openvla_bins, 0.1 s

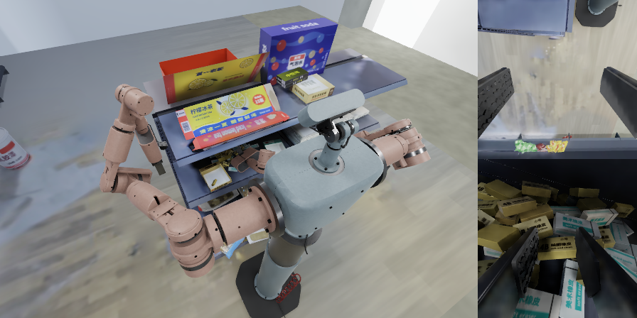R -15 -36 1298, -39 -27 88, 80 -58 18, 33. L -326 21 897, 2 65 76, 50 65 -57, 82. Camera 1003, 0 -65 -76

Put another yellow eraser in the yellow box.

128 128 128 128 128 128 91 128 128 128 128 128 128 252
